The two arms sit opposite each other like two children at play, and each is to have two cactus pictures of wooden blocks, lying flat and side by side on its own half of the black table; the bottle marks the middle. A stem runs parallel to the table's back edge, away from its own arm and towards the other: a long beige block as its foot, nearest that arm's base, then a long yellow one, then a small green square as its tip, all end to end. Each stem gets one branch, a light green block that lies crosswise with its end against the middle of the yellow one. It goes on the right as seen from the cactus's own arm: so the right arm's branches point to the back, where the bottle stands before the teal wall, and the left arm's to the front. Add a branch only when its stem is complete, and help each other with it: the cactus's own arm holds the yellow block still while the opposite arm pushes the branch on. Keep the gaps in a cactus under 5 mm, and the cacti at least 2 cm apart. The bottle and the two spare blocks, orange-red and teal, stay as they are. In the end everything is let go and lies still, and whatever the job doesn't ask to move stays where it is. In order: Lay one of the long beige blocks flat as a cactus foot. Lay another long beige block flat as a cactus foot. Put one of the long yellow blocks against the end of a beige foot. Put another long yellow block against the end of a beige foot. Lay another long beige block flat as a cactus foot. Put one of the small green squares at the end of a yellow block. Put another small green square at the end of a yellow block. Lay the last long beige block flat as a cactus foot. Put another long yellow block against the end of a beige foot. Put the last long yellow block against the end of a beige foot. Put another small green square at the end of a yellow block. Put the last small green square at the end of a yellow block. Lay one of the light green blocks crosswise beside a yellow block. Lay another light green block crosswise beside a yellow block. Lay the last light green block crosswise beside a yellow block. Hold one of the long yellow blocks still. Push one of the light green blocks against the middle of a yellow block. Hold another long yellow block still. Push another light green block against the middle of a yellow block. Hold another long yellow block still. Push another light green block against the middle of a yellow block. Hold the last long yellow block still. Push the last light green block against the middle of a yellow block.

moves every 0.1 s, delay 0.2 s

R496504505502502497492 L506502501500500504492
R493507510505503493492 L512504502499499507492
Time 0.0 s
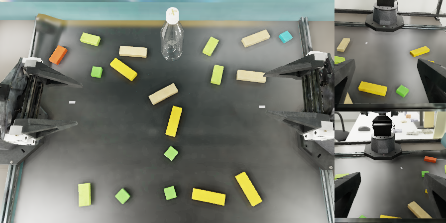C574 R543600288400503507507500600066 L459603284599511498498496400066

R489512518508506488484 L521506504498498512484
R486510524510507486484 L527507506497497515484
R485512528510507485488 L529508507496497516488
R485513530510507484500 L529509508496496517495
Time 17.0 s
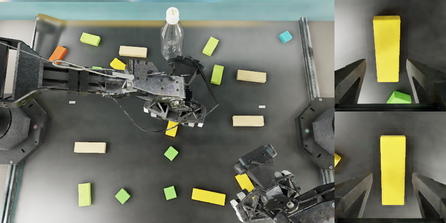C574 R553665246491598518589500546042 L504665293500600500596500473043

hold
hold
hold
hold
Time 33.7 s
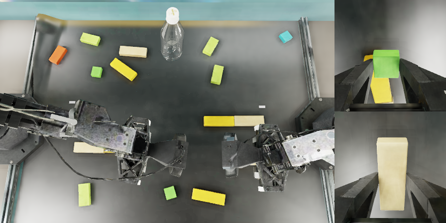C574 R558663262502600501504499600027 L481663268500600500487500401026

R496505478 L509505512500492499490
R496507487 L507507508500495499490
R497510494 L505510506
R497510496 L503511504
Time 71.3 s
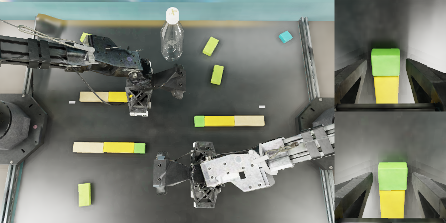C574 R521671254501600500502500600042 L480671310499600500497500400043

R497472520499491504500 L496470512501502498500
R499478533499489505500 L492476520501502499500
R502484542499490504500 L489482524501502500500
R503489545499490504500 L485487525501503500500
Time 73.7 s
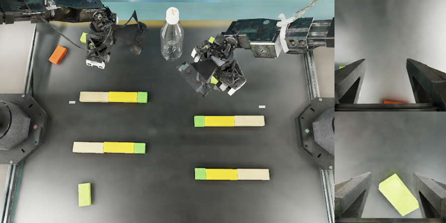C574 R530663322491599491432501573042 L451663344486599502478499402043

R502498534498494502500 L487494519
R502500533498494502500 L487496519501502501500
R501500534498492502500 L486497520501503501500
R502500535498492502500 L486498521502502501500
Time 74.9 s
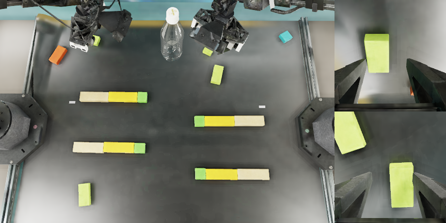C574 R533665347491598484415501553042 L439665356481598504473499404043

R500499511499498502500 L497500509
R501499511499497501500 L497501509
R501499510 L497501508
R499498507 L499500506
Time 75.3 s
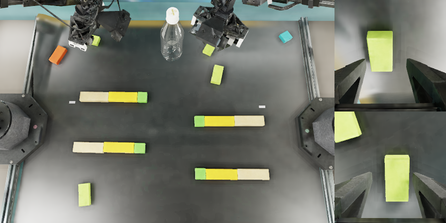C574 R533666350492598483413501550042 L438665358481598506472500404043

R499497504 L500499504
R499497504 L500498504
R500497503 L500498504
R500497503 L500498504
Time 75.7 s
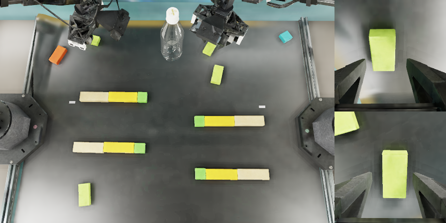C574 R533666351492598483413501549042 L438666358481598505472500404043

R500498503 L501498504
R500498502 L501498503
hold
hold
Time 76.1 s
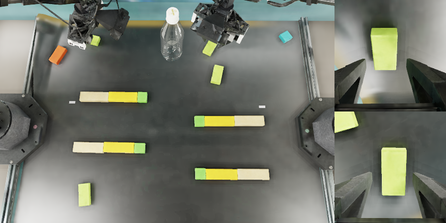C574 R533665352491598483413501549042 L438665359481598506472500404043

hold
R499504500 L501504500500501501500
R499507500 L501507501
R500509501 L501510500
R500510501 L501509500
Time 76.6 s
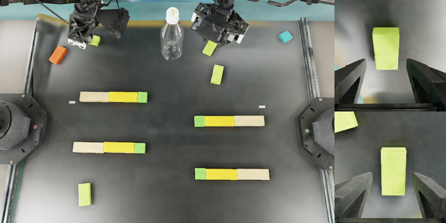C574 R533666352491598483413501550042 L438667359480598506471500404043

R501511500 L501509499
R502511500500500500500 L500510498
R501510500 L500509497
R502508498 L500506497
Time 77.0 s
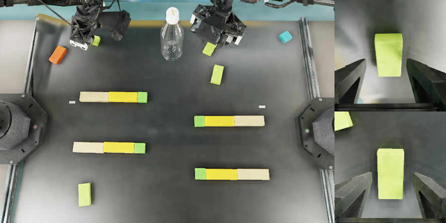C574 R532668352490598483413500549042 L438669360481598507471501404043

R504506497 L499505496
R504504497 L498503496
R504504497 L499503496
R503504498 L499503496
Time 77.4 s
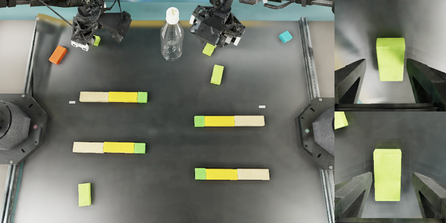C574 R532669353490598484413499549042 L438670360481598507470501404043

R504504498 L498503496
R503504498 L499503496
R502502499 L499501498
hold
hold
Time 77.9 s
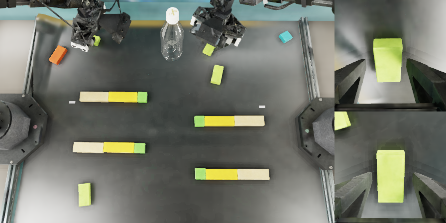C574 R533670352490598483413500549042 L438671360480598506471500404043

hold
R500501499500500500492 L500500499500500500492
R500500501500500500492 L501500500500500500492
R500500500500500500484 L501500500500500500484
R500499500500500500484 L501500500500500500484
R500499500500500500484 L501500500500500500484
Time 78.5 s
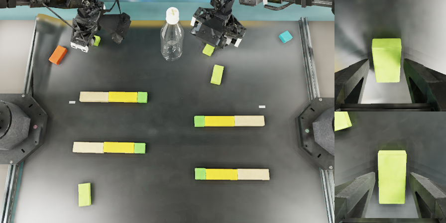C574 R533671352491598483413500549029 L438671360480598506471500404030

R499499500500500501484 L501500500500500500484
R499499500500500501492 L501500500500500500492
R500500500500500500492 L501500500500500499492
R500489500500500500492 L501490500500500500492
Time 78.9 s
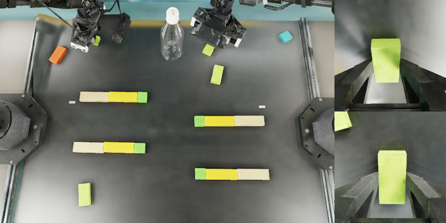C574 R533671352490598483413500549027 L438671360480598506471500404027

R500478500 L500479500
R500473493501498501490 L504473494500506499490
R497470488502497502490 L509471490501511498490
R498477475502495502490 L513478480502515498490
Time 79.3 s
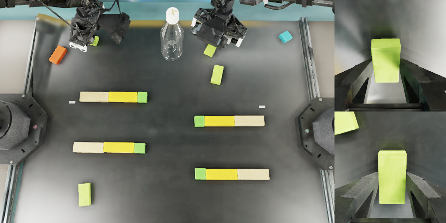C574 R534667350491598481413502548027 L437666358479598505468498405027

R498484462501493501490 L514484471501518499490
R496489463501493501490 L511490474501515499490
R496491463501493501490 L511493473501515499490
R498493461501493501490 L511495471500516498490
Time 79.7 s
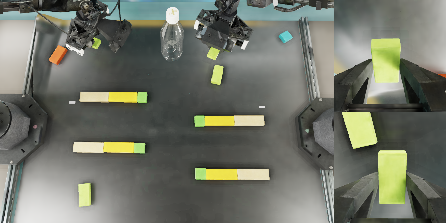C574 R535663341492598481410501543027 L442662350481598509453499412027

R497494465501494501490 L510496475500515499490
R497495463501494502490 L511497473500516499490
R498495460501494502490 L512497471501517499490
R498495465501494501490 L510497474501515499490
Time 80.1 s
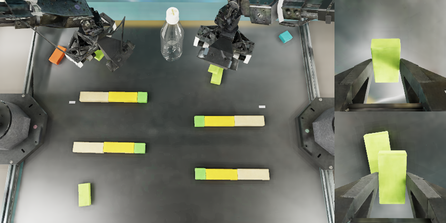C574 R535662330494598481407501537027 L445661341483598512438499421027

R498496463500494501490 L511498473500515499490
R499496460500494501490 L511498472500516499490
R499496465501494501490 L510498475500515499490
R498496463501494501490 L512497473500516499490
